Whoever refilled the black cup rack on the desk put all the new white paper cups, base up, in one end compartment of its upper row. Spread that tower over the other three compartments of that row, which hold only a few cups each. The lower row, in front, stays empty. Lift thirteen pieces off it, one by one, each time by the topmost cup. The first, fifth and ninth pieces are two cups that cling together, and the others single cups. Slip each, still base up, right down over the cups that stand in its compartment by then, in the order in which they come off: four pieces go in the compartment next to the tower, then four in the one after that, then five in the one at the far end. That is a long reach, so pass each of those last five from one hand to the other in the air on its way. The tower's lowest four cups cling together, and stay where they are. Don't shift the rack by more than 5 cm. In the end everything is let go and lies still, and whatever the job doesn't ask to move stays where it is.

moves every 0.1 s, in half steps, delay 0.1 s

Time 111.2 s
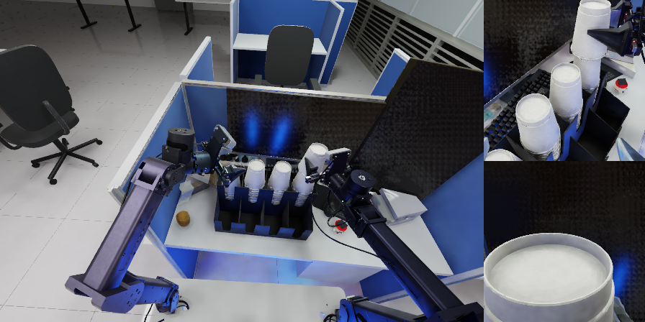C547 R572629371468505595595502532072 L501611351582535546549500413087

R500572500
R500572502
R500566502
R500558502
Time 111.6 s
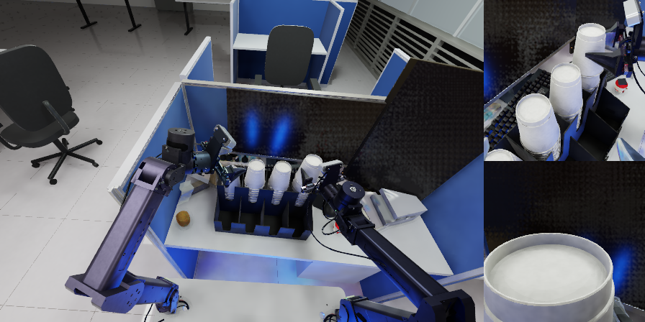C547 R572644371468507595595501532072 L501611351582535546549500413087

R500538502
R498524502
R498510502502500498514
R498506500502500498514
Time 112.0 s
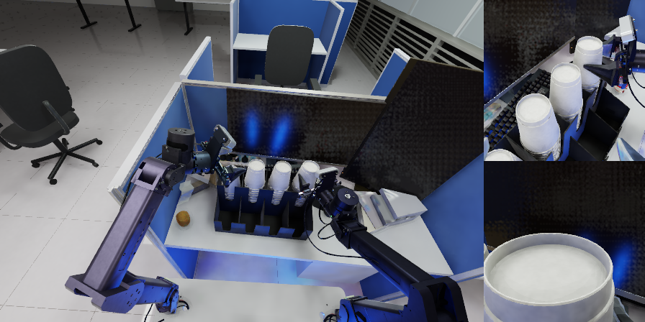C547 R571649371468505595595500532076 L501611351582535546549500413087

R507502483500500498510
R511500467
R522486432
R530480405
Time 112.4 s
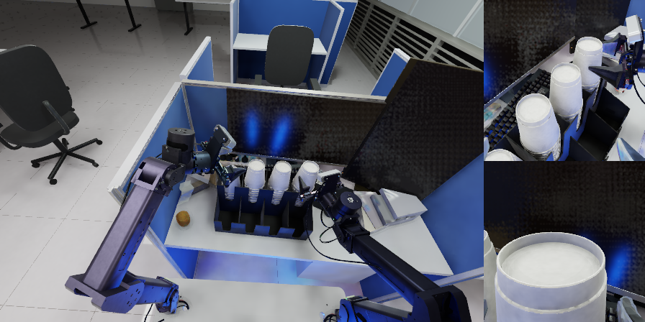C547 R574647364469504595595500531086 L501611351582535546549500413087

R528476403
R523480416494496499500
R513494445492496499500
R507502465492496499500
